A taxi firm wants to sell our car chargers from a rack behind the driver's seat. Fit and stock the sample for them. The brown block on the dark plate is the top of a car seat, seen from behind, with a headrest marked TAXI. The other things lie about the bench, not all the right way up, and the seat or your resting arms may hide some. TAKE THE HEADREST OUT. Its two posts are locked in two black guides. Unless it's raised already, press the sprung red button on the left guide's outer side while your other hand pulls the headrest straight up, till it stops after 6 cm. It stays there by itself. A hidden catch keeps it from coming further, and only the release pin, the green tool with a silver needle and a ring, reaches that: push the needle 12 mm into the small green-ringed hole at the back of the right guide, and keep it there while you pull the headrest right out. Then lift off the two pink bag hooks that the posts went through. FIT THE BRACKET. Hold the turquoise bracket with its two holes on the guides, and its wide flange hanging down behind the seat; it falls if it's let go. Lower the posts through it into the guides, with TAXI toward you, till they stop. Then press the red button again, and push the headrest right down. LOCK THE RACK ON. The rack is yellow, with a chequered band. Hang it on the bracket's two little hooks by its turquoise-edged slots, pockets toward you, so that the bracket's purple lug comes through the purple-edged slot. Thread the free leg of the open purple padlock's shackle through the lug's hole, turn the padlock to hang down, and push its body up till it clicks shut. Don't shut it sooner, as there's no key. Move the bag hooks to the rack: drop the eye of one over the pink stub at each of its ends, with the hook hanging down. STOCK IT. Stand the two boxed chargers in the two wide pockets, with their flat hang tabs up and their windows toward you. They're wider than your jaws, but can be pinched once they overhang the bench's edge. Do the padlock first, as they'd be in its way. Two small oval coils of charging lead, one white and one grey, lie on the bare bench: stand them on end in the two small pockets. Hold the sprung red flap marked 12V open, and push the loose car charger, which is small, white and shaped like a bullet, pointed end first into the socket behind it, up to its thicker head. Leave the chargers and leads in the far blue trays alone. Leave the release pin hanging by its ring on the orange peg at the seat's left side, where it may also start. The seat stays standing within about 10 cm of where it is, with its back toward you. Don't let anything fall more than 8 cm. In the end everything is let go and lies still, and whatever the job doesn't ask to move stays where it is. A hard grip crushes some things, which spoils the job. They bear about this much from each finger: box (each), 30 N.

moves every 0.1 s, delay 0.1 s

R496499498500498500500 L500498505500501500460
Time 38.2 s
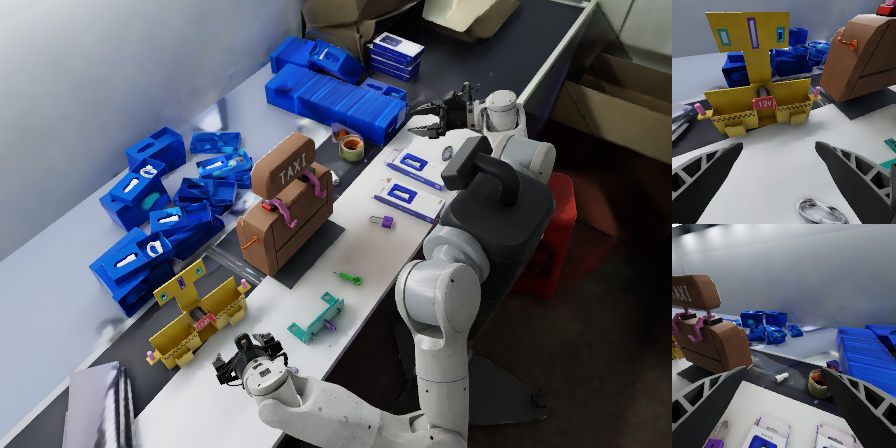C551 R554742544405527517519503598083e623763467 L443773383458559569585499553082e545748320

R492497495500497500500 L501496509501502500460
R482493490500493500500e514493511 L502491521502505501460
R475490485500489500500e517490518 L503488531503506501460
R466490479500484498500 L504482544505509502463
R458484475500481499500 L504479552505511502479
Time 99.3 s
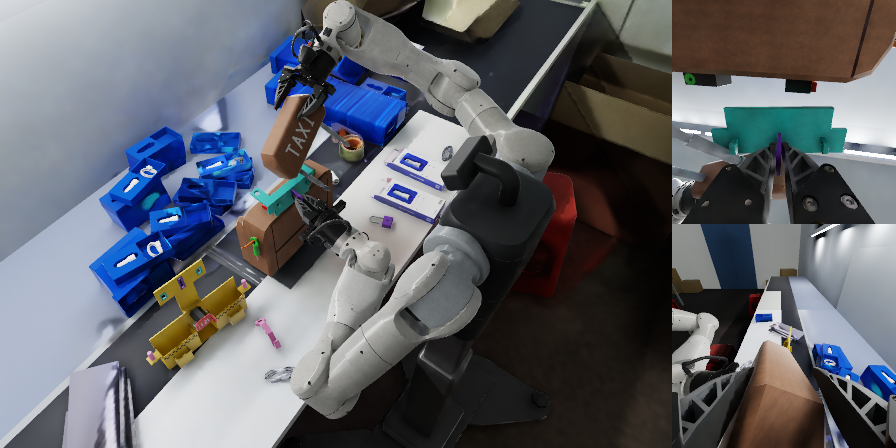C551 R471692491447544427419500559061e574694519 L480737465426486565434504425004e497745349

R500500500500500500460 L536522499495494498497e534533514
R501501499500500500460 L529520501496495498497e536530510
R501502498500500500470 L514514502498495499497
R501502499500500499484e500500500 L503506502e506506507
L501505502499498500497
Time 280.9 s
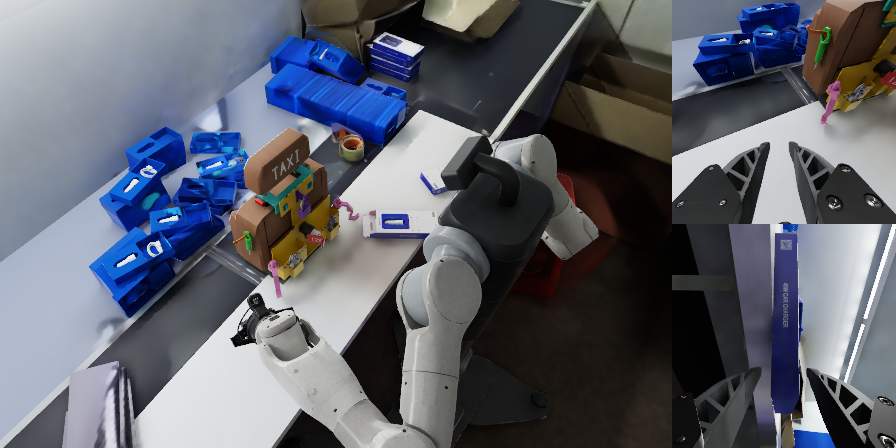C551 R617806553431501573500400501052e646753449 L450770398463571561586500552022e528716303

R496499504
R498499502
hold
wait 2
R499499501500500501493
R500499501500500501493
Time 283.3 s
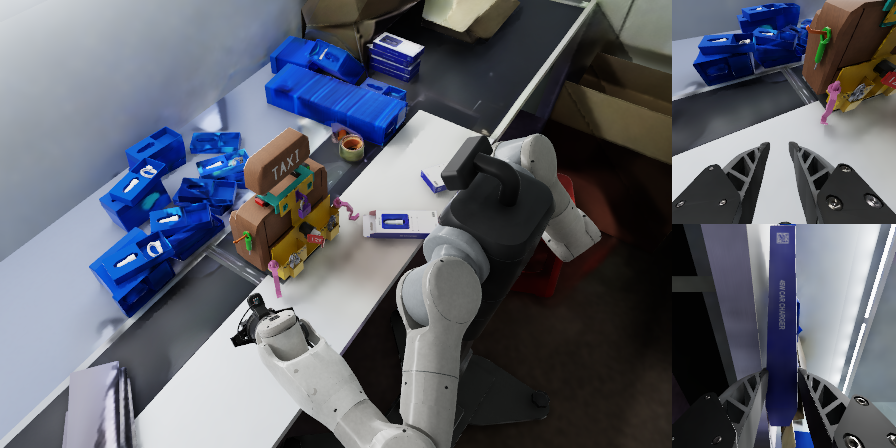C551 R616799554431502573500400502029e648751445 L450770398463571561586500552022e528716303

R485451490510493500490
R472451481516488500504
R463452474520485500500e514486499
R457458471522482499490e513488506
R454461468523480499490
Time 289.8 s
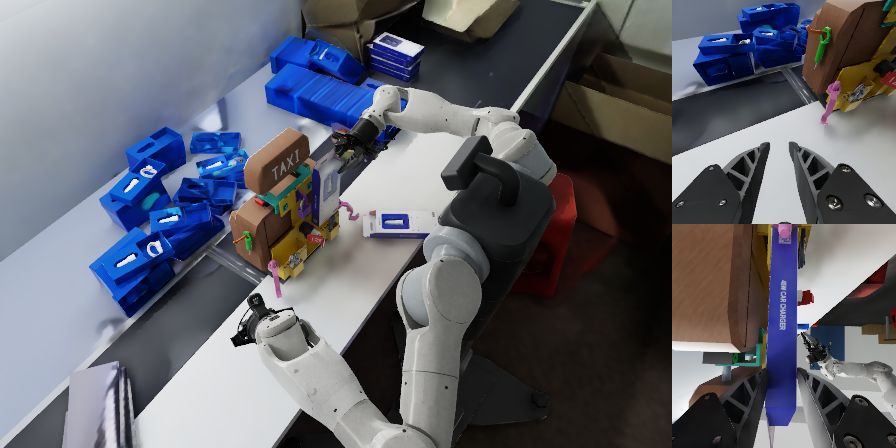C551 R498746499440528425579502438029e608727517 L450770398463571561586500552022e528716303

R498504497502500499504
R498504496502499498500
R498505497502500498490e499494503
R498506497e500493503
R500506498502500499504
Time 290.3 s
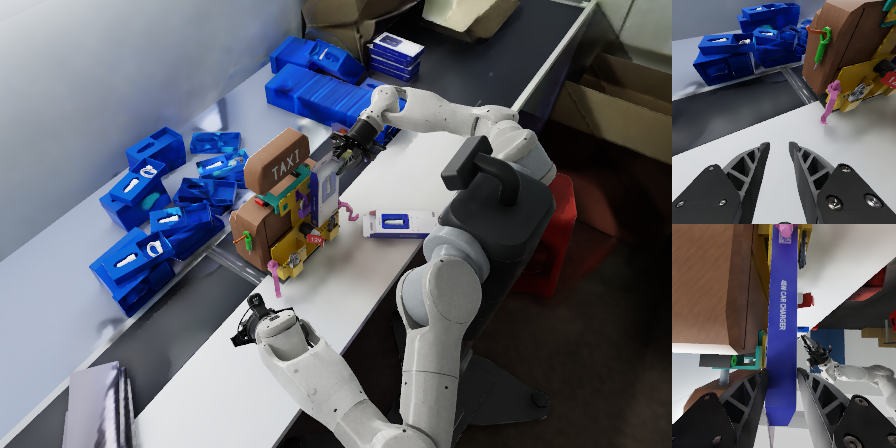C551 R497746498441531426579503438029e608726518 L450770398463571561586500552022e528716303

R499507498502500498500
R499508498502500498490
R500508499
R500500500500500500504
hold
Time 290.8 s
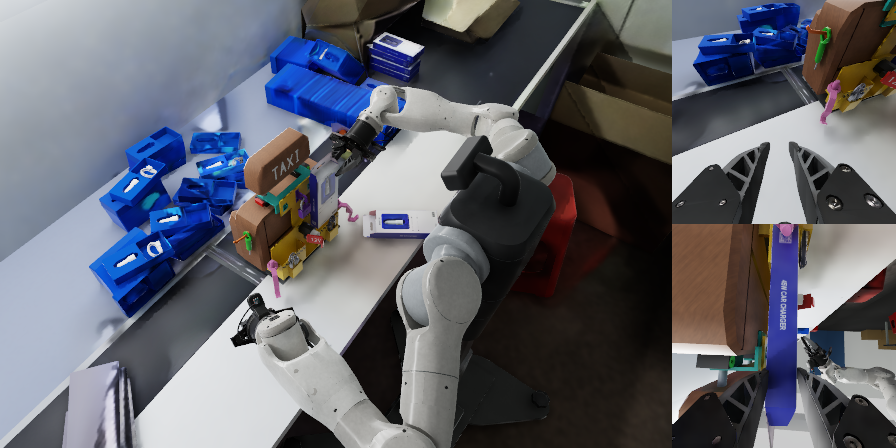C551 R496746497441532426579503439029e608725518 L450770398463571561586500552022e528716303

R500501500500500500490
hold
R501498502499500500504
R501494504498500501500
R502492505497500502490
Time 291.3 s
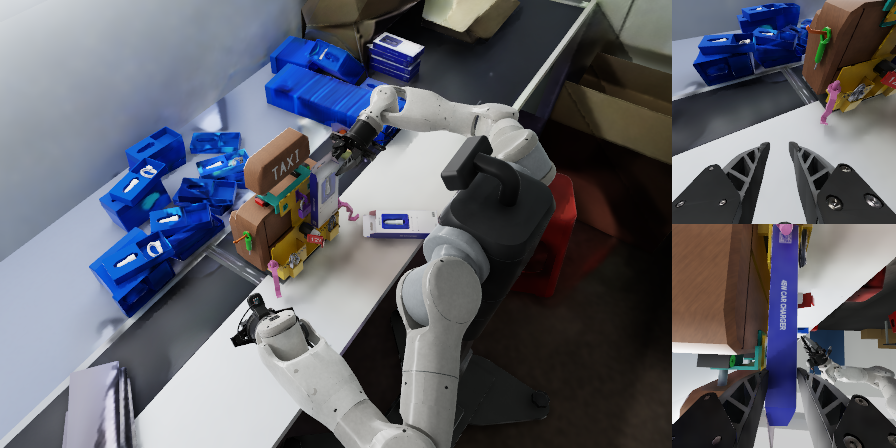C551 R496745498441530425579503439029e608725518 L450770398463571561586500552022e528716303

R502491505497500502490
R501496504499501501504
R500499502
R500500501500500500490
hold
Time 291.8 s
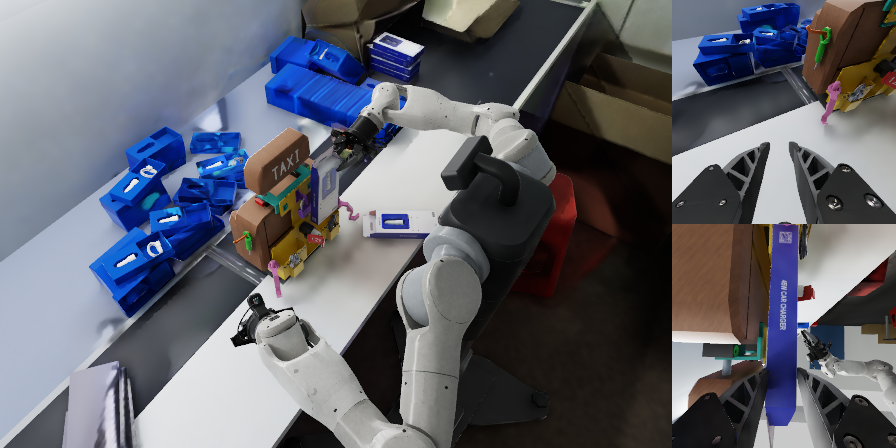C551 R497743499440528425579502439029e608725518 L450770398463571561586500552022e528716303

R499500501500500500504
hold
hold
R499500500500500500490
hold
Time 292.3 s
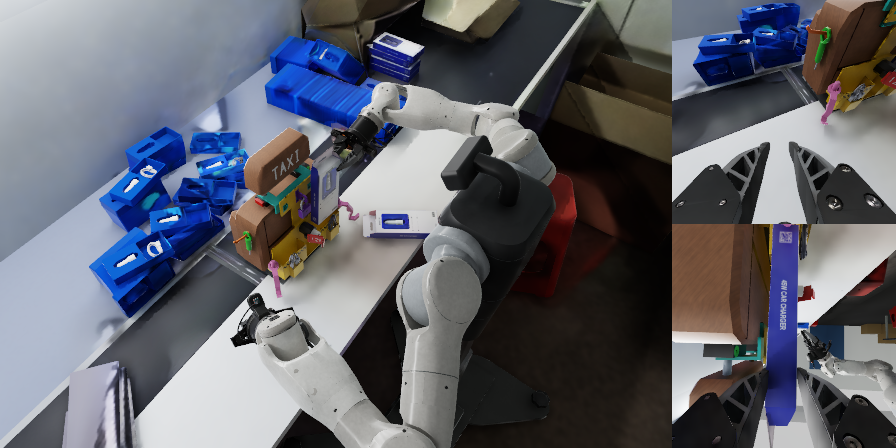C551 R497743499441528424579502439029e608725518 L450770398463571561586500552022e528716303

R500502500500501501504
R500503499
R501503500500500500490
R501503500500500501490
R502504500500500501504
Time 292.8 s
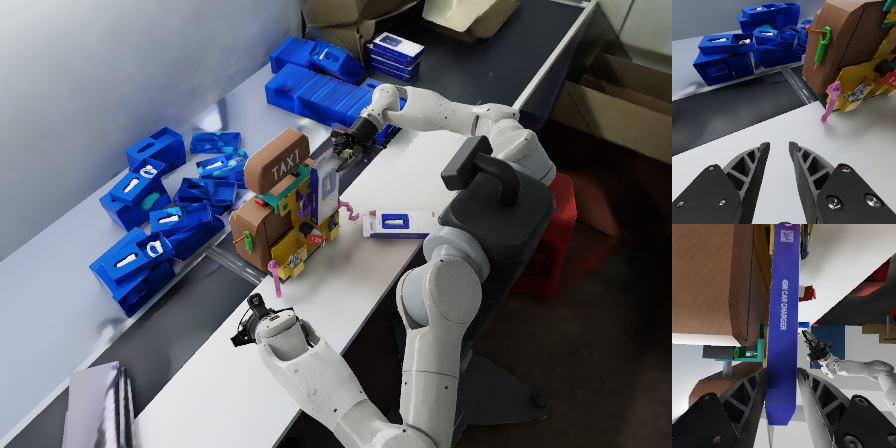C551 R497744499440527425579504438029e608725518 L450770398463571561586500552022e528716303

R501505499
R501504499499500500490
R502503501
R503502502500500500504
R504502502e504494502
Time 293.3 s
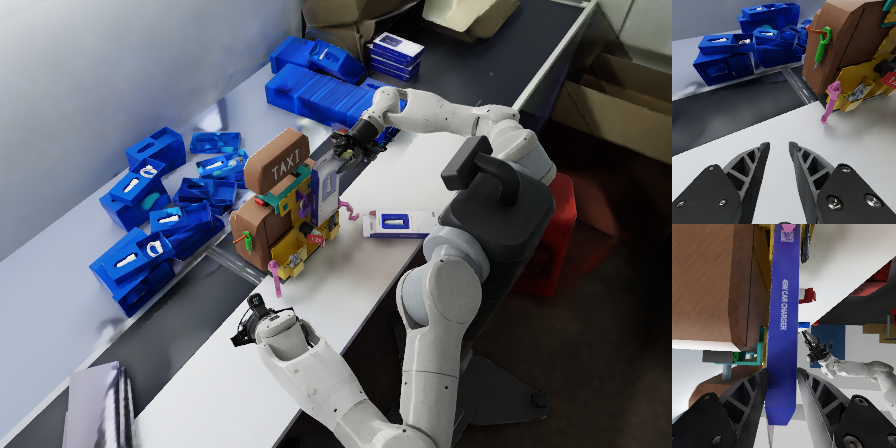C551 R497745499439526425578504438029e608725518 L450770398463571561586500552022e528716303

R503502502500500500490e503494502
R501503500501500499490
R500503498501500498504
R500504498
R500505498502500499490
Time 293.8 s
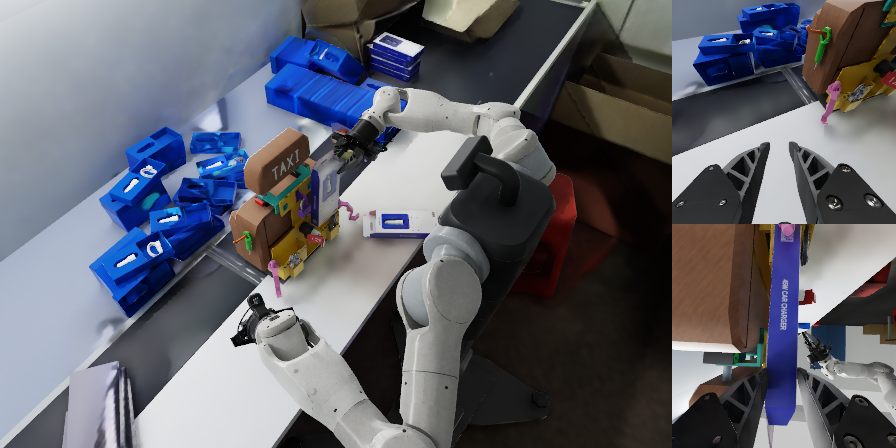C551 R497746499439527425578504438029e609724518 L450770398463571561586500552022e528716303

R499506497502500498490
R499506497502500498504
R499507498502500498500
R500508498502500498490
R500500500500500500490
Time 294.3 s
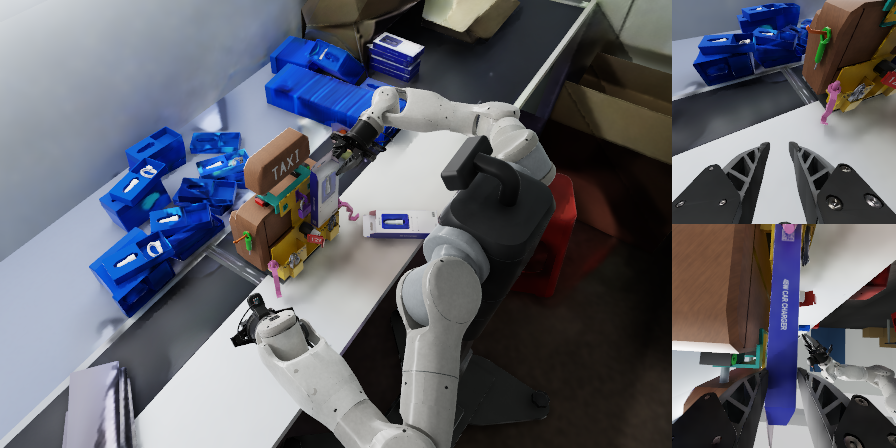C551 R496746498440529426578505438029e608724519 L450770398463571561586500552022e528716303

R500500500500500500504
hold
R500501500500500500490
hold
R501498501499500500504
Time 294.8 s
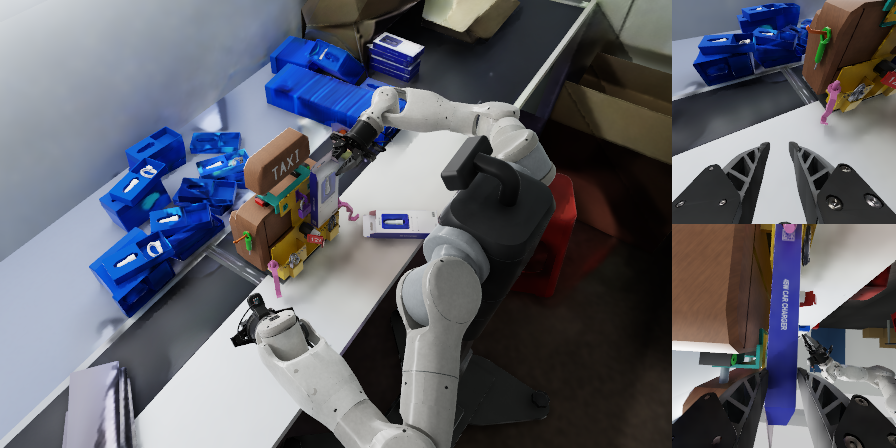C551 R496746498440529426578505438029e608724519 L450770398463571561586500552022e528716303

R501495503
R502492504498500500490
R502490504497500501490
R502494503498500501504
R501498501
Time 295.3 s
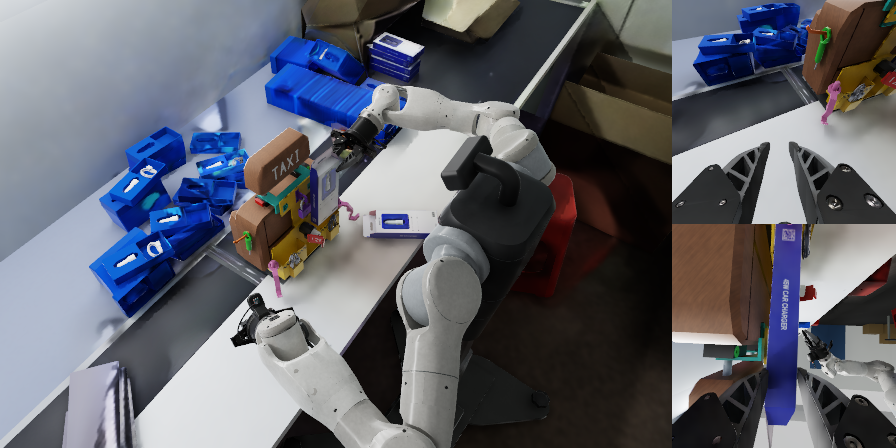C551 R497743499440526425578504438029e608724519 L450770398463571561586500552022e528716303

R501499501500500500490
hold
R501501500500500500504
R502503500
R502502500500500501490
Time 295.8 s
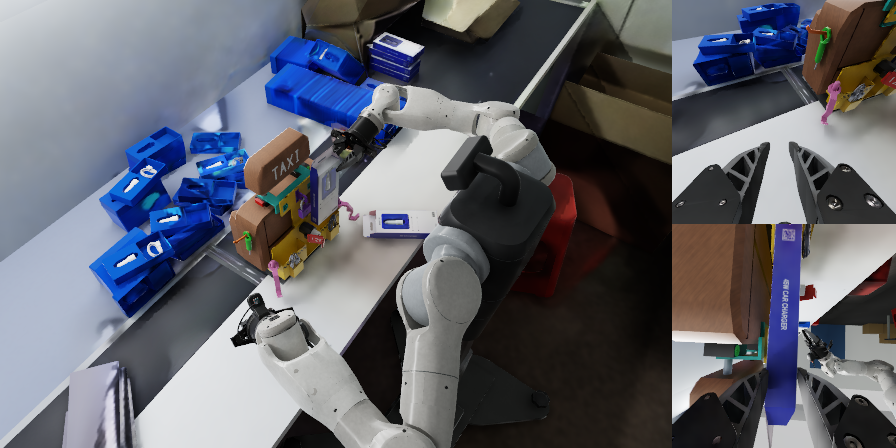C551 R497744499439526425578504438029e608724519 L450770398463571561586500552022e528716303

R502503500
R502504499500500501504
R502504499
R502504500500500501490
R502502501
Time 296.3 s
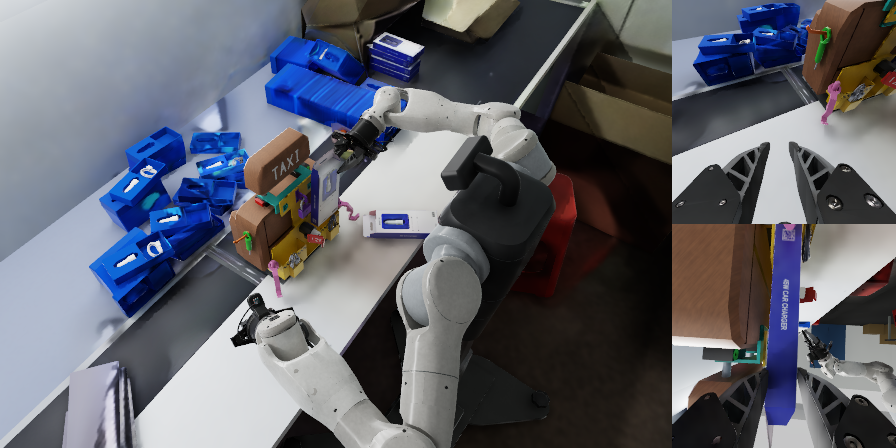C551 R497745499439525425578506438029e609724518 L450770398463571561586500552022e528716303

R503502503500500499504
R503502504
R503501502500500500490
R501501499
R500503498501500499504
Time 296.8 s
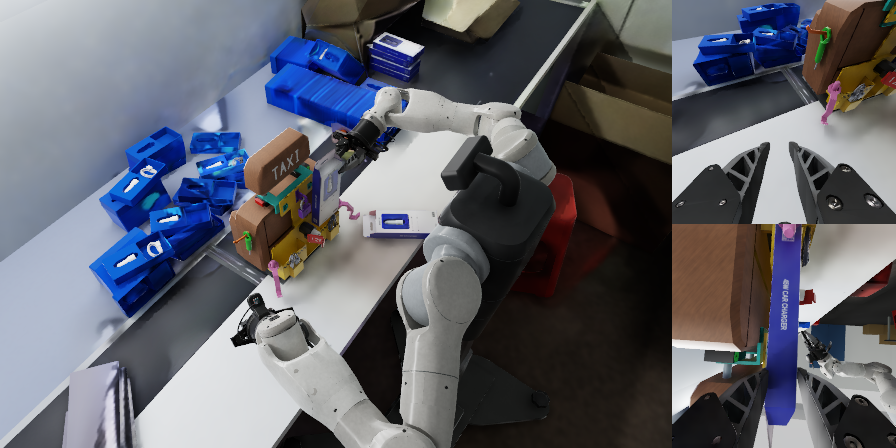C551 R498746500439525425578505438029e609724518 L450770398463571561586500552022e528716303

R499504498502500498500e499494503
R498504497502500498490e499493503
R499505497
R500500500500500500504
R500500500
